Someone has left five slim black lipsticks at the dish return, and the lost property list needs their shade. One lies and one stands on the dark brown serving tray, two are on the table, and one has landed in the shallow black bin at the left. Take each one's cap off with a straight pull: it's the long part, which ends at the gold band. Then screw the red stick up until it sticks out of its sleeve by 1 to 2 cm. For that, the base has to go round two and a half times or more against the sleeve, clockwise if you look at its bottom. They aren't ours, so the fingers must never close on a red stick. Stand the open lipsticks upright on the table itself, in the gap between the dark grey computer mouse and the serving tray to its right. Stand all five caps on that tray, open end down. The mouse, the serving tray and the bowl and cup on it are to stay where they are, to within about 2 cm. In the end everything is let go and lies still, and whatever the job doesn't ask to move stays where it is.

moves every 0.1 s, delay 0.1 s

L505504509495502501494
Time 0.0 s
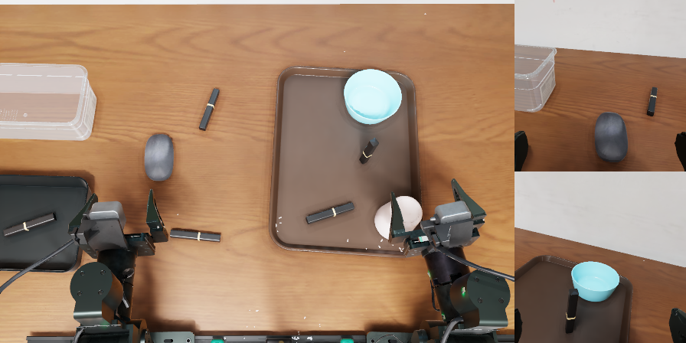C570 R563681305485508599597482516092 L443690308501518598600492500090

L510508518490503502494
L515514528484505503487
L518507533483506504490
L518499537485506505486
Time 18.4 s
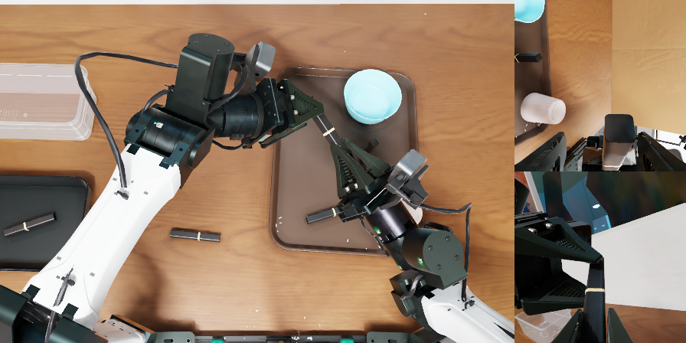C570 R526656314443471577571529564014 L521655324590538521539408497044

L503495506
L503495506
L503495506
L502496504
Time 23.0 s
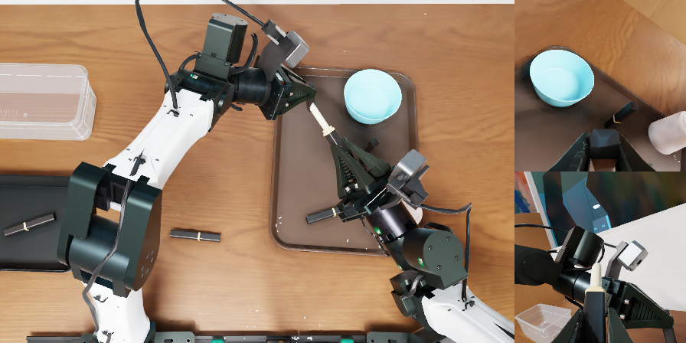C570 R526656314443471577571529564014 L524685350590542511528463412014

L509545499522514507490
L508546498521513507490
L507546498520513506490
L504549496514510505490
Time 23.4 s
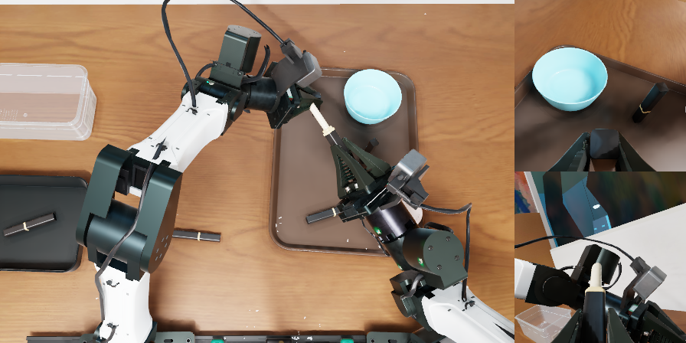C570 R526656314443471577571529564014 L528696352589545509517487402014

L501551495509507504490
L498541493504504503490
L497537492500502503490
L497532493
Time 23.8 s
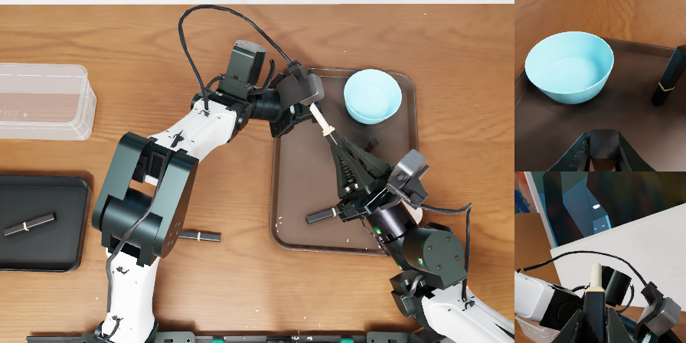C570 R526656314443471577571529564014 L529707353588547509511497401014

L497532493
L496531491496501501490
L496528490496501501490
L496525491496501501490
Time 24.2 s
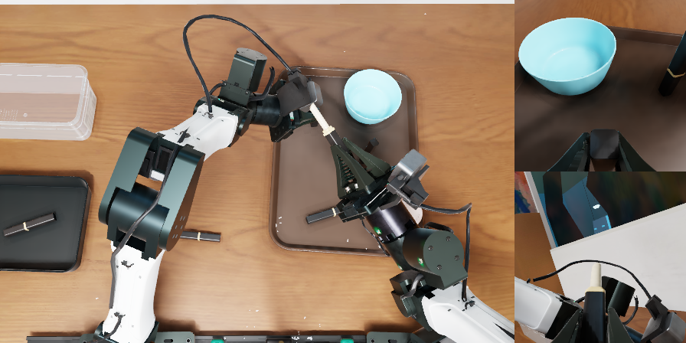C570 R526656314443471577571529564014 L529713353588547509511499401014

L497523491496500501490
L497522491496500501490
L496521491496500501490
L496521491496500501490
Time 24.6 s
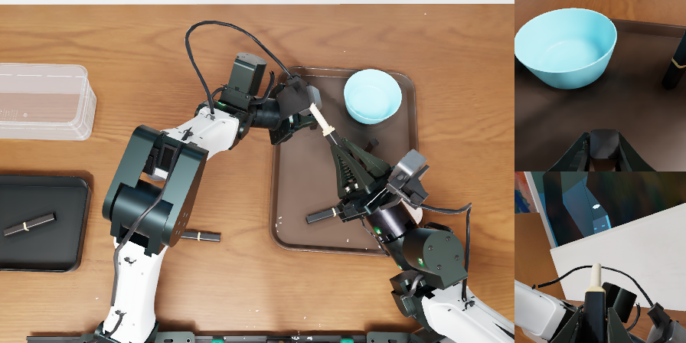C570 R526656314443471577571529564014 L529716353588547509511499401014

L496522490496500501490
L496519490495500501490
L496517490495500501490
L496514491496500501490
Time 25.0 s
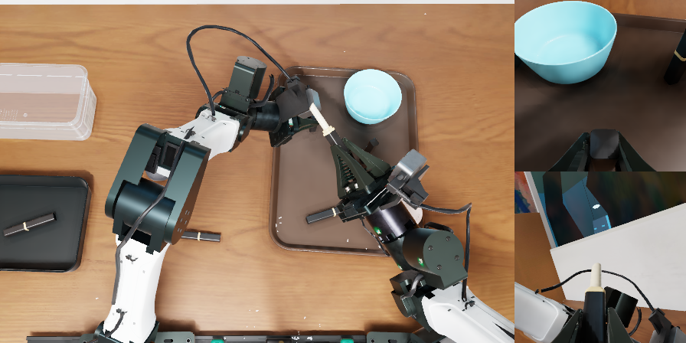C570 R526656314443471577571529564014 L529718353588547509511499401014

L497513491496500501490
L496513491496500501490
L496513491496500501490
L497511493496500500490
L499506496
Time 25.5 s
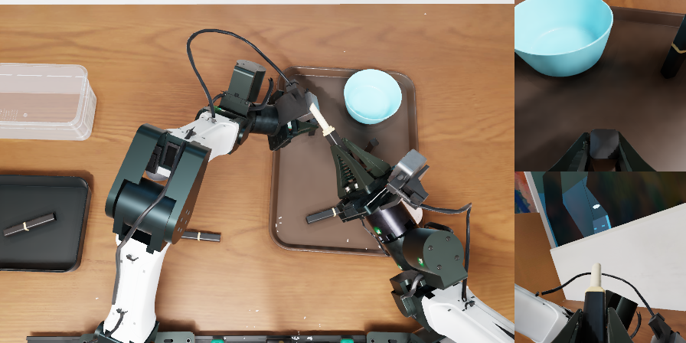C570 R526656314443471577571529564014 L529720351587548508511497401014

L499502498
L500499498
hold
hold
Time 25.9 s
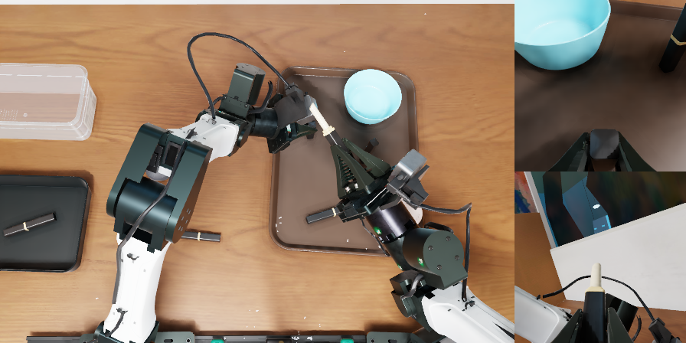C570 R526656314443471577571529564014 L528722351587548508511496401014

hold
hold
hold
hold
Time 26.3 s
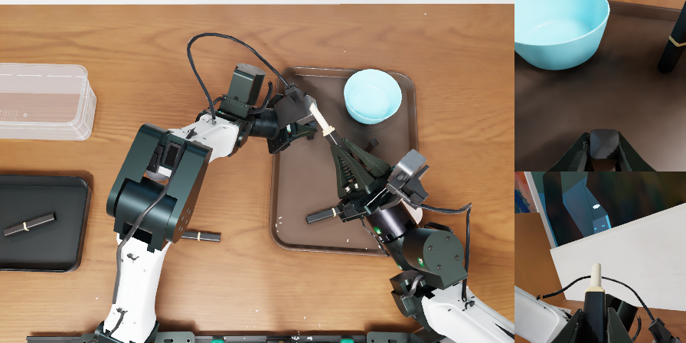C570 R526656314443471577571529564014 L528721351588548507511495401014

hold
L500499501501500500523
L500499501501500500523
L500499501501500500518
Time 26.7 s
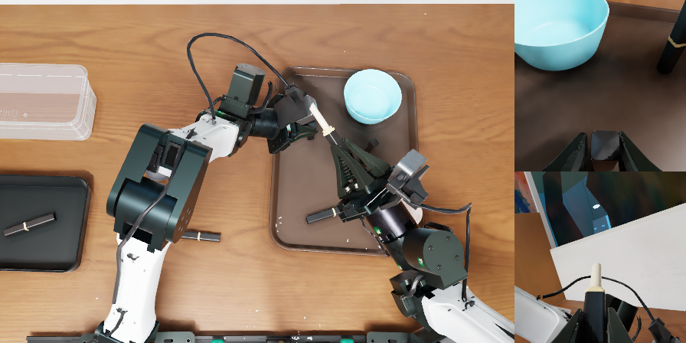C570 R526656314443471577571529564014 L529721351588547507511495401035

hold
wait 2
R500500500512507484490 L497487500
R500500500525514467490 L494475499
R500500500532518457490 L490461497498499499500
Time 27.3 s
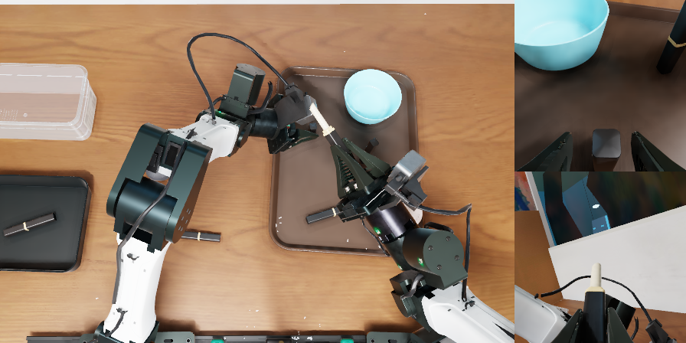C570 R526657314443471577576516563014 L528722349587549506511492401036

R500500500535520453490 L488444498499497497500
R499500500531517459490 L489444500500497496500
R499500500534519455490 L484449496495493495500
R500500500537521450490 L480456491488489494500
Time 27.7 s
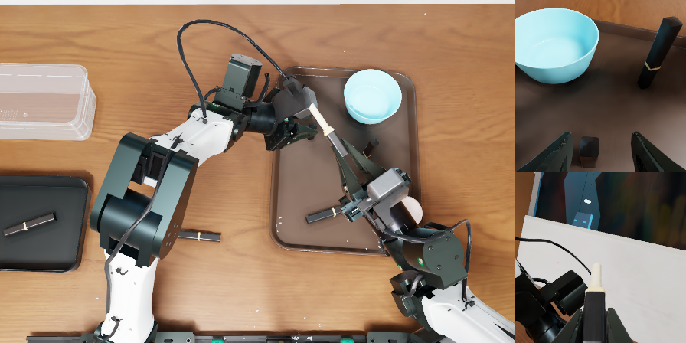C570 R526658314443471577581465546014 L526708347588547507513490401036

R500500500541523445490 L478458485482486493500
R500500500543524443490 L478455484479484492500
R499500500544525441490 L478454484478483491500
R500500500544525441490 L478455484478483491500
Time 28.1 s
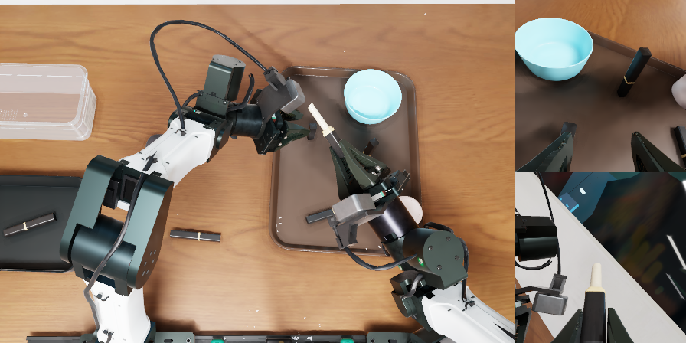C570 R527659315443471577554416507014 L520698341590543510525471408036

R500500500544526441490 L478457484477483491500
R500500501544526441490 L477458484477483491500
R501500501532519457490 L480460483476483491500
R500500500520512473490 L483461482476483491500
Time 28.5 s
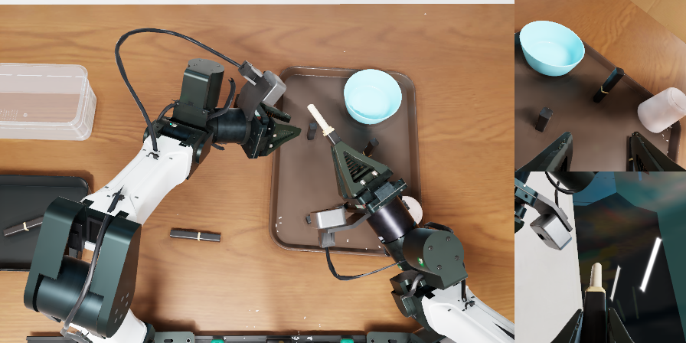C570 R528659316444470577499407463014 L514686334591538516535450421036

R500500500510506486490 L489462482476483491511
R500500500506504493490 L493463483476482491511
R500499500503502496490 L496464484476481492515
R500499500502501498490 L498466484475481493510
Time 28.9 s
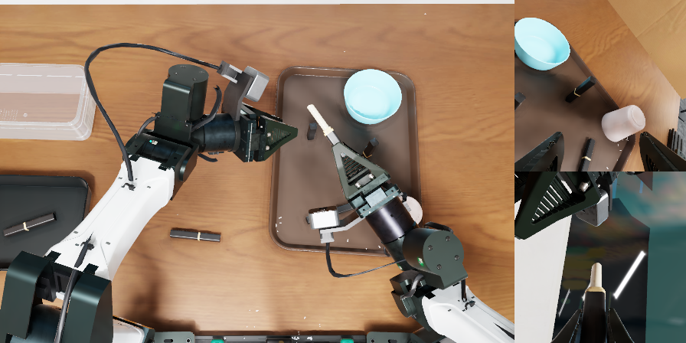C570 R528659316444470577487411456014 L512673328591534522540430441052

L501467483475481493512
L502467483476480493508
L502466485476480493507
L501465486477480493500
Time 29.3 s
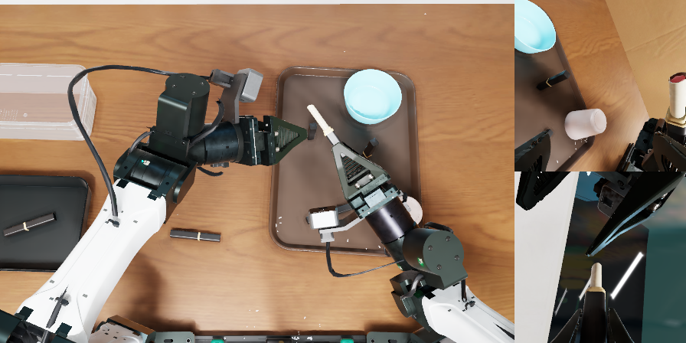C570 R528659316444470577486412456014 L514664319590534527542416467065

L503466493480481493500
L507463500484482493500
L510470509491485494500
L511479515495489496500
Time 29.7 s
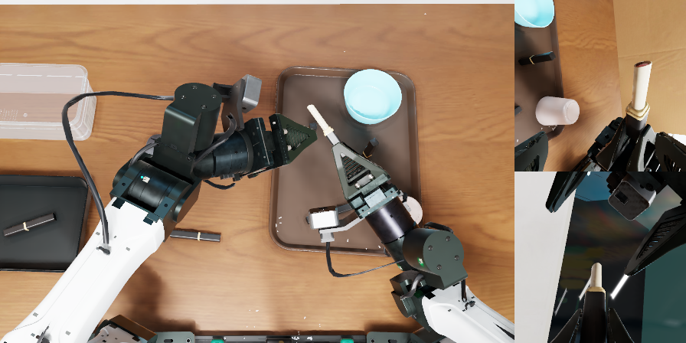C570 R528658316444470577486412455014 L518658316588536531540409491066

L510485517498491498500
L510488518500493499500
L509489516502495499500
L507488515503496499500
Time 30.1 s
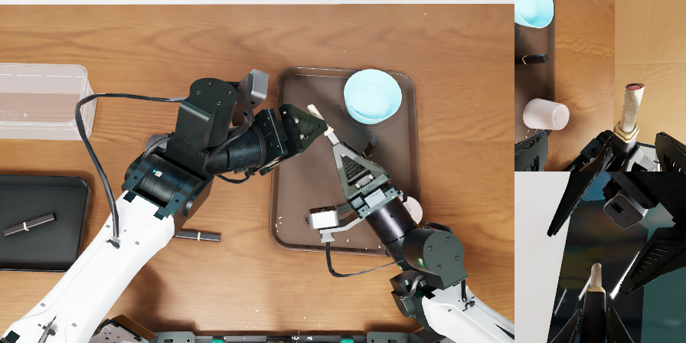C570 R528658316444470577486412455014 L521658319587537534540408497066

L507488514503496499500
L507488513504496499500
L507488513504497499500
L505487511504497499500
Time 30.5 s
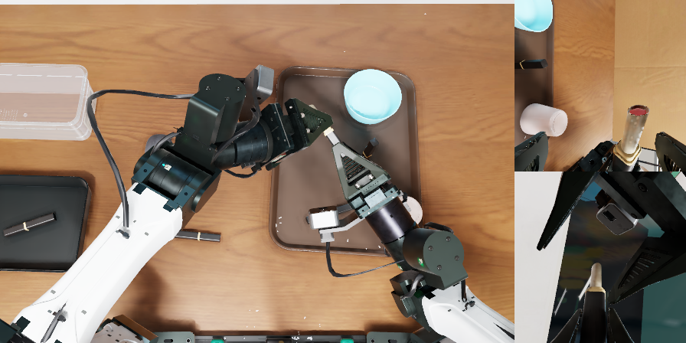C570 R528658316444470577486412455014 L523659321587536534540408498066

L504486510504497499482
L503485508504497499482
L502485508504497499491
L501485508504497499500
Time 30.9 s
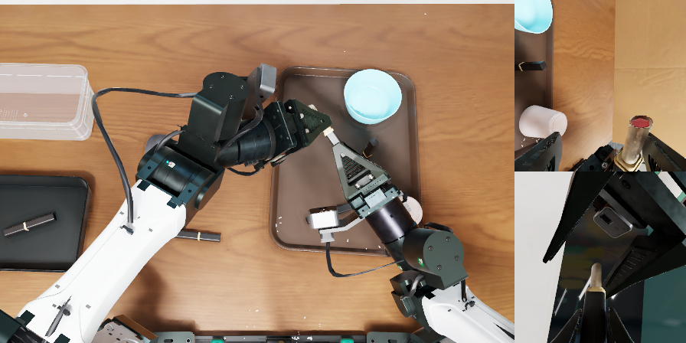C570 R528658316444470577486412455014 L523659321587536534539408498049

L501485508504497499500
L501489506503498500500
L501494503502498500482
L500498501501499500482
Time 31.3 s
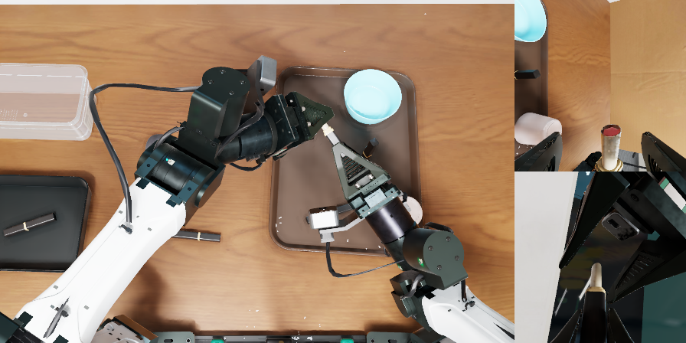C570 R528658316444470577486411456014 L524656323586534538539408495036

L500501500500500500491
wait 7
L502502498
L504502496
L505503496
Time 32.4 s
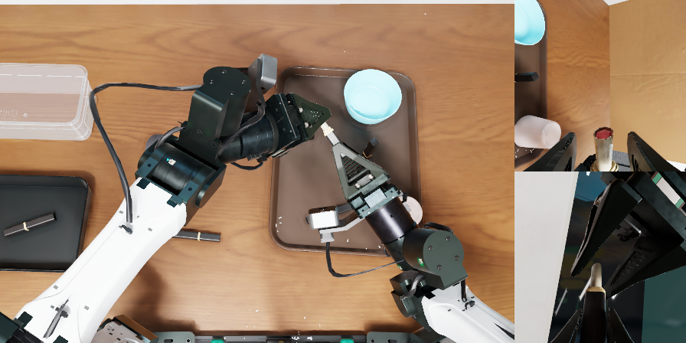C570 R528658316444470577486411456014 L525655323586534538538408495031

L503504497
L501504498
L500505499
L500504499
L500504499
L500505499
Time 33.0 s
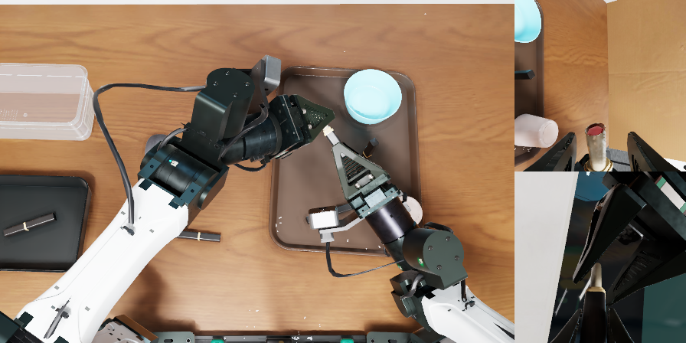C570 R528658316444470577486411456014 L525655322587533537538408494031

L499504500
L499504500
L499504499
L499504499
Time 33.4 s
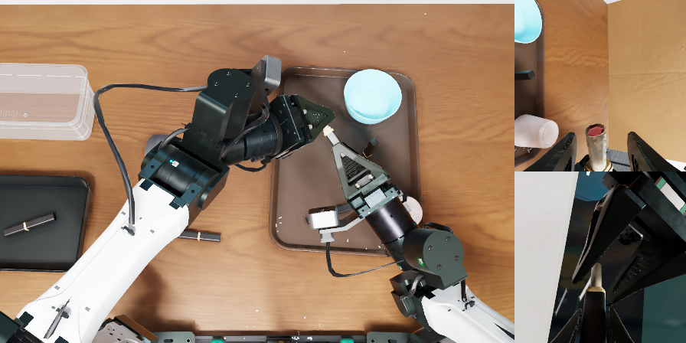C570 R528658316444470577486411456014 L525655322586534538538408495031

L500502499
hold
L500500500500500500475
L500500500500500500475
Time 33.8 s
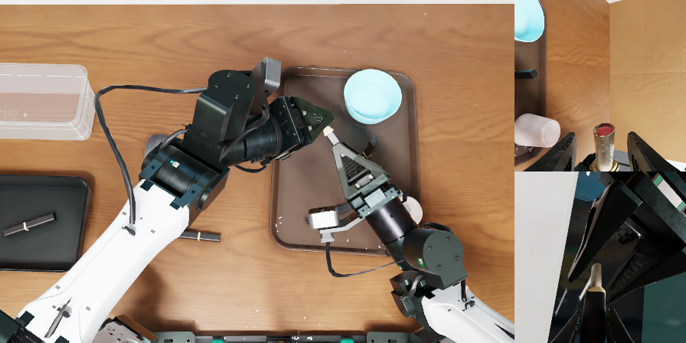C570 R528658316444470577486411456014 L525656322586534538539408495016

L500500500500500500490
hold
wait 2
R500500500500500500523
R500500500500500500523
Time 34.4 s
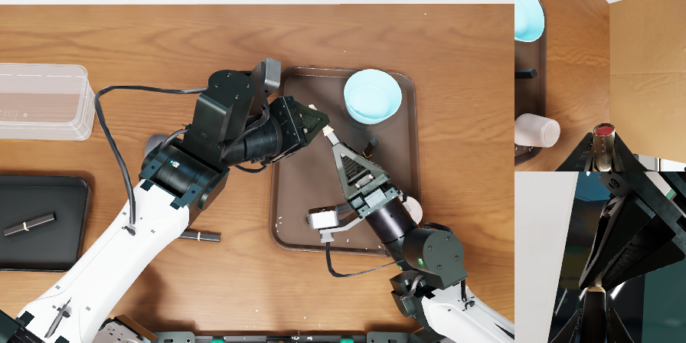C570 R528658316444470577486411456018 L525656322586534538539408496009

R500500500500500500517
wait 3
L500498502
L501497505
L501496506
L501494508
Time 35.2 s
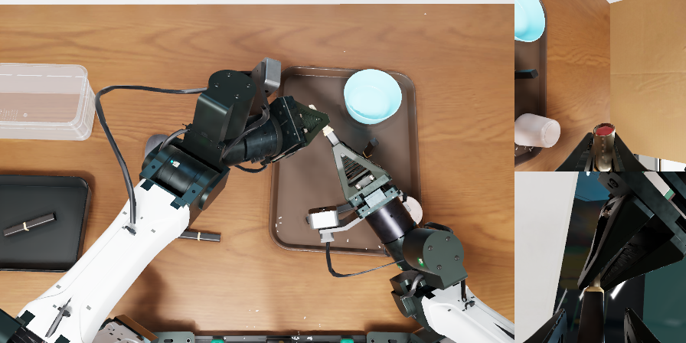C570 R528658316444470577486411456035 L525657323586535537539408496009

L501489510
L501485510
L500483508503500499500
L500485506503500499500
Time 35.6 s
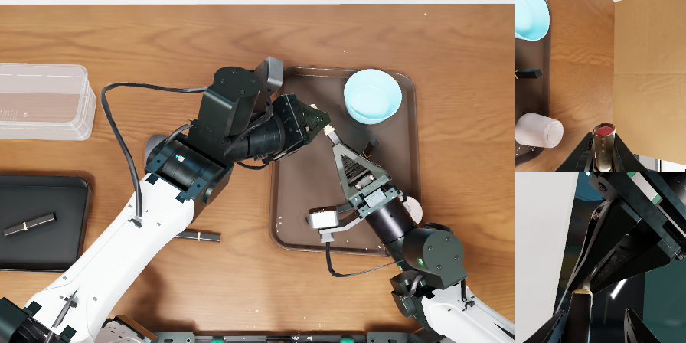C570 R528658316444470577486411456035 L526658324585537537540408498009

R500500500500500500493 L500485506503500499500
R500500500500500500493 L499486506503500498500
L499486506503500498500
L499490504
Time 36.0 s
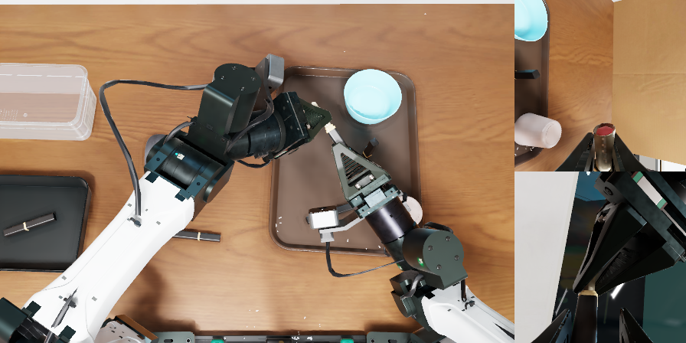C570 R528659316444470577486411456029 L526656324586536537540408497009

L499492503
L499496502
R500500500500500500471
R500500500500500500471
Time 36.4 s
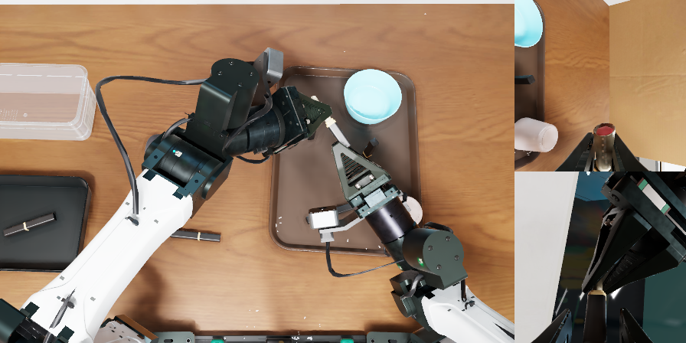C570 R528658316444470577486411456014 L526655325586535538539408496009

R500500500500500500487
R500500500500500500487
R500500500500500500487
L501500499500500500522
L501500499500500500522
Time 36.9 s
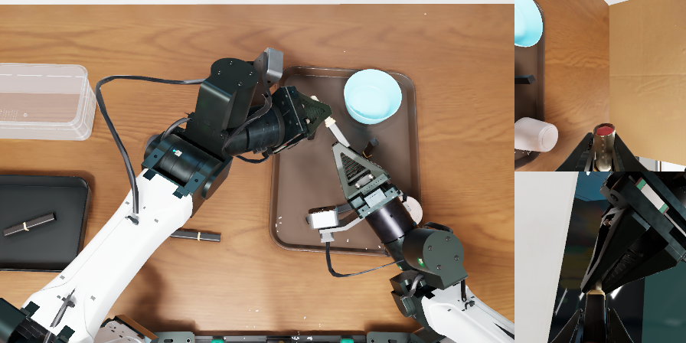C570 R528658316444470577486411456014 L526654325586535537539408496017

L500500500500500500513
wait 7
L497499501
L495498502
L495498502
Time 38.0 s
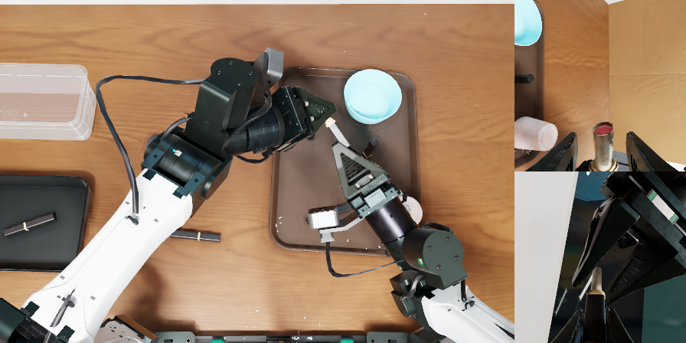C570 R528658316444470577486411456014 L526654325586535538539408496030

L497498500500501500491
L499499499500501500491
L499499498500501500495
hold
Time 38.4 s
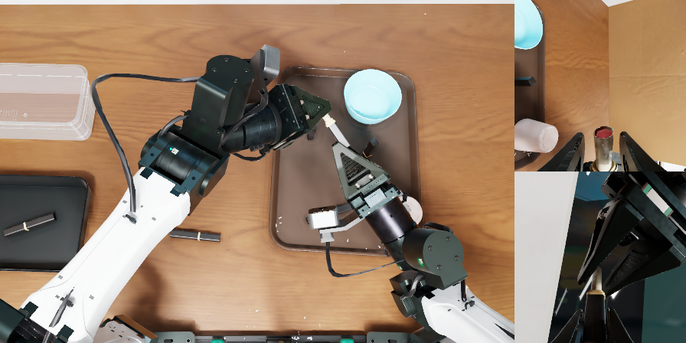C570 R528658316444470577486411456014 L525654326586534538539408495022

hold
hold
L500499499500500500485
L500499499500500500485
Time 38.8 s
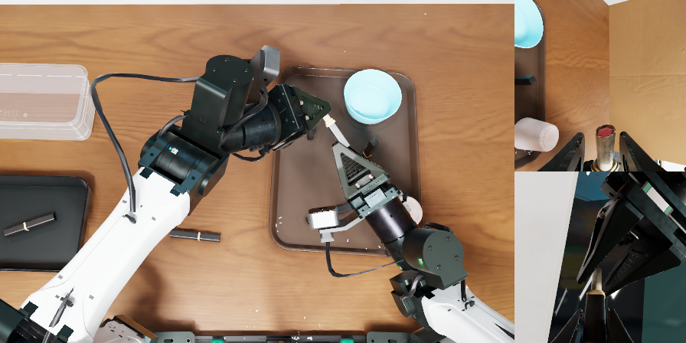C570 R528658316444470577486411456014 L525654326586535537539408495010

L500499500500500500495
hold
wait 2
R501500500500501500515
R501500500500501500515
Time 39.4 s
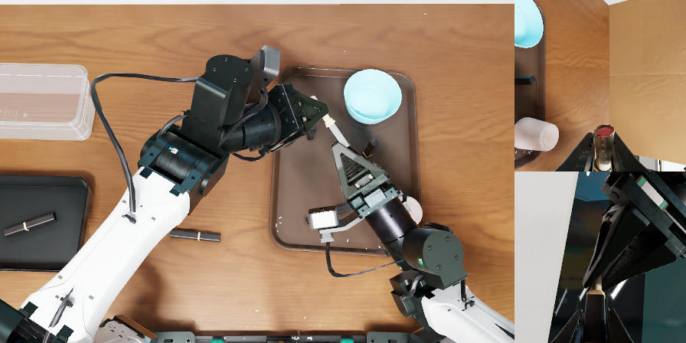C570 R528658316444470577486411456015 L525654326586535537539408496009

R500500500500500500512
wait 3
L499501497
L499502495
L499504493
L499505490
L498506491
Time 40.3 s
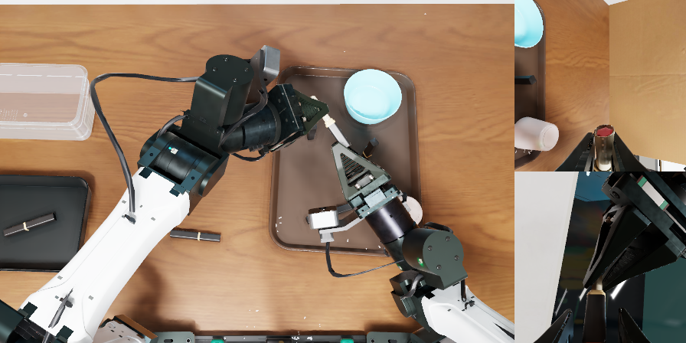C570 R528658316444470577486411456027 L525653325586534537539408495009

L498507493
R500500500500500500473 L499509495
R500500500500500500473 L499510495
R502503501499501500487 L500508494
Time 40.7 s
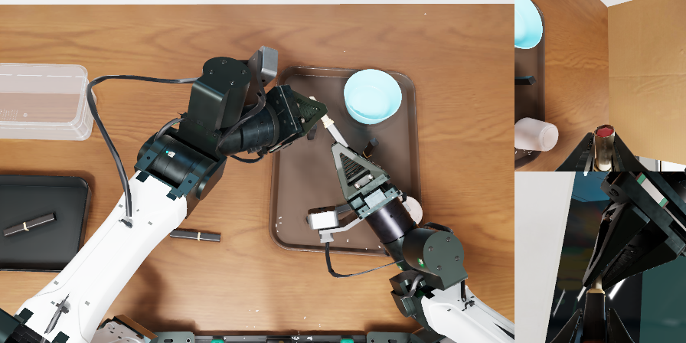C570 R528658315443469576487412455014 L524653325586534538539408495009

R501503501499501500487 L500508494
R502503501499501500487 L500508495
R502503502 L500508495
R502503502 L501508496
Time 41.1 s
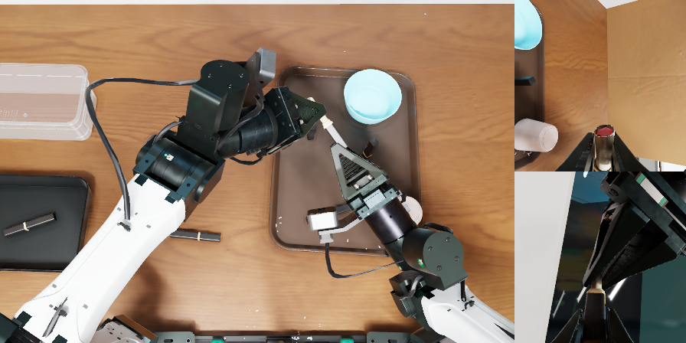C570 R527658315442469576487412454014 L524653325586533539538408495009

R502503502 L502507496
R503502502 L502506496
R503501501 L503505496
R503501501 L503505496
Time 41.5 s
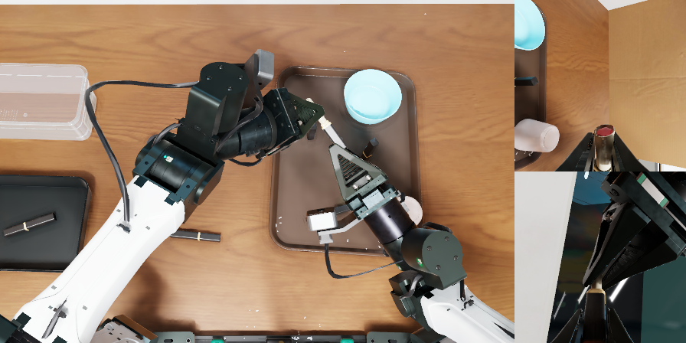C570 R527658315442470576487412455014 L523654325585534540539408496009

R503500501 L503504497
R503499501 L503503497
R503499501 L502502497
R502499501 L502502497
R502499501 L502502497
R502499501 L502502497
R502499501 L502502497
R502499501 L502502497
R502499501 L502501498
R502498502 L502501498
R502498501 L502501498
R502498501 L502501498
R502498501 L502501498
R502499501 L502501498
R502498501 L502501498
R502499501500501500514 L502501498
R502499501500501500513 L502501498
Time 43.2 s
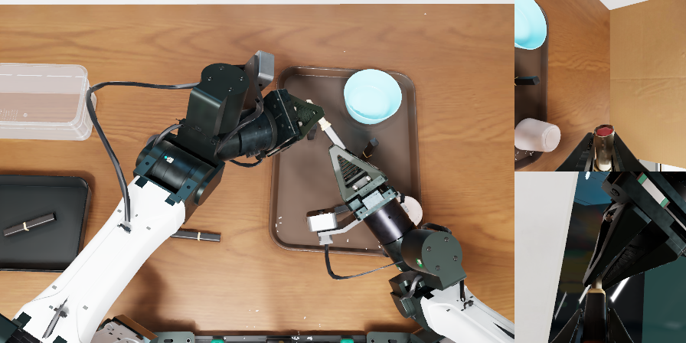C570 R527659315442470576487411455015 L523655324585534540539408496009

R502498501500501500510 L502501498
R493500496501496498500 L495493511502496499500
R490500494501493498500 L492492515503493499500
R489500494501493498500 L493492515503493499500
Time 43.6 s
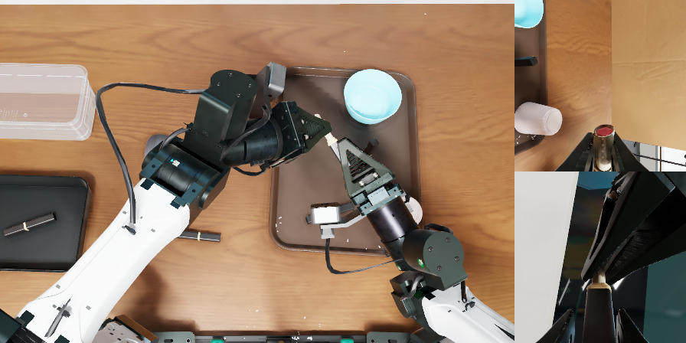C570 R530658317449470580486411457025 L526657320588536532539408495009

R490500495501494498500 L494493513502494499500
R491500495501494498500 L494495511501495500500
R493500497501496499500 L496495508501496500500
R495500498501497499500 L499494505
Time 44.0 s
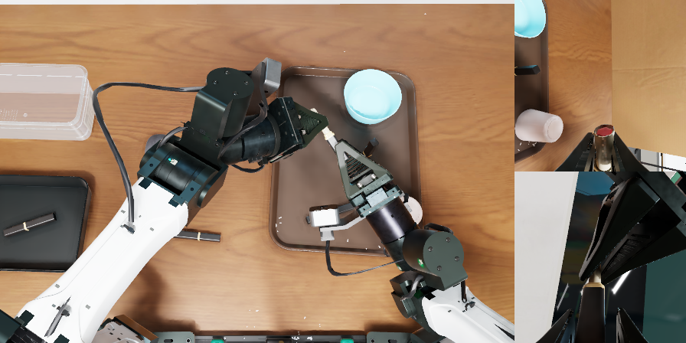C570 R529658316445470578486411456025 L524657322586536536540408495009

R498500500 L500493503
L500494501
L501496500
hold
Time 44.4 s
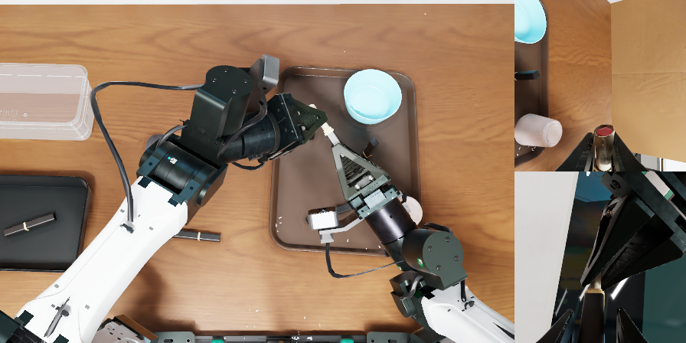C570 R528659316443470577487411456025 L524656323586535537540408495009

hold
hold
hold
hold
R500500500500501500475
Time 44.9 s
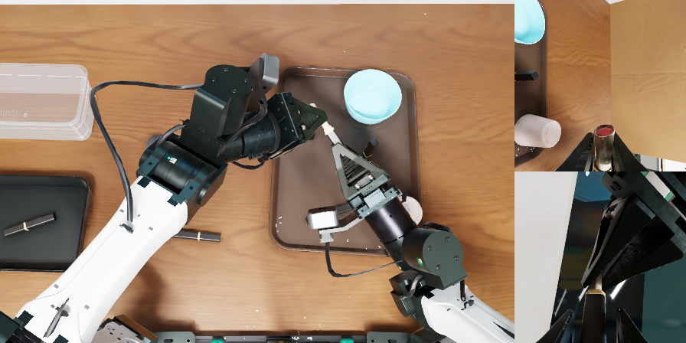C570 R528658316443470577487412455025 L524655323586535537539408495009

R500500500500501500475
R501500500500501500487
R501500500500501500487
R501500500500501500487
R501500500499500501490
R501500500498499503490
R501500500485492521490
R501500500472484538490
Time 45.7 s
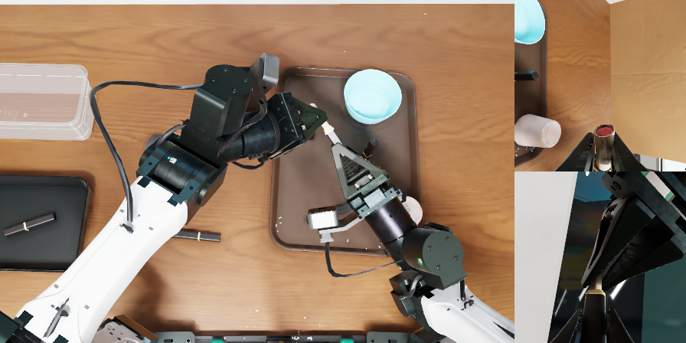C570 R528658316443470577490410457014 L524655323586535537539408495009

R501500500461478552490
R501500501456475559490
R501500500454474562490
R500500500453473563490
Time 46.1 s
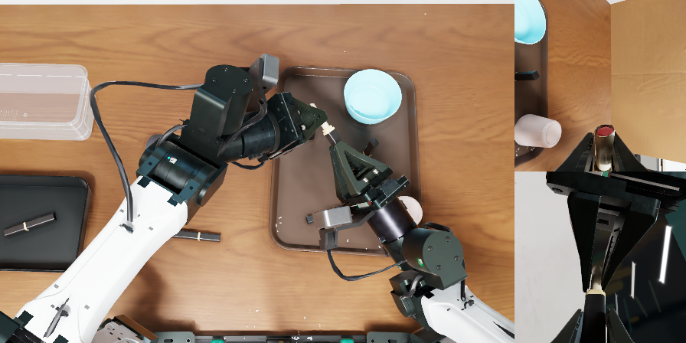C570 R527658315443470577543410496014 L524655323586535538540408496009

R501501500452473564490
R501501500451472565490
R500501500451472565490
R500502500451471565490
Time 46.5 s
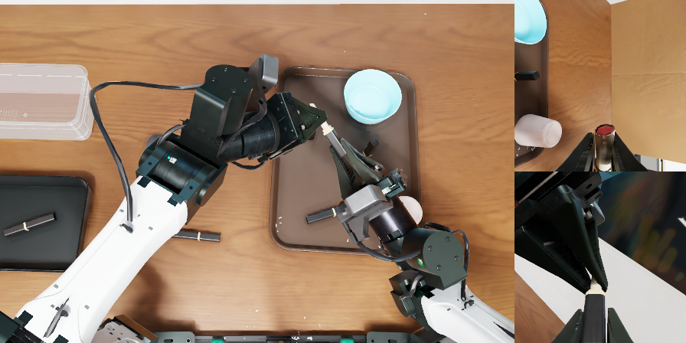C570 R526657314444470577581459543014 L524655323586535538540408496009

R499502500452471565490
R499502499452471565490
R499503500451471565490
R500503499451471564490
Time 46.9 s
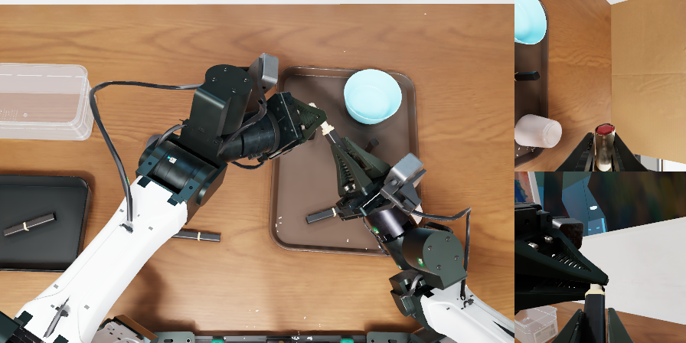C570 R526656314444470577569535564014 L524655323586535538540408495009

R499503499452471564490
R498502498452471564490
R498503499452471564490
R499502499452471564490
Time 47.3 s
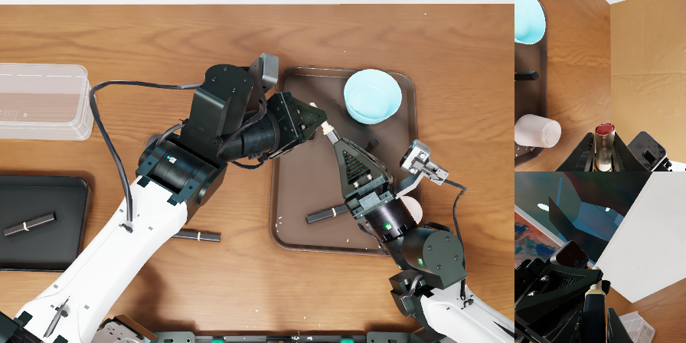C570 R528655314444470577513589545014 L524655323586535538539408495009

R499502499463477550490
R499502498474483535490
R498502498498497502490 L499501500500500500522
R498502498518509475490 L499502500500500500522
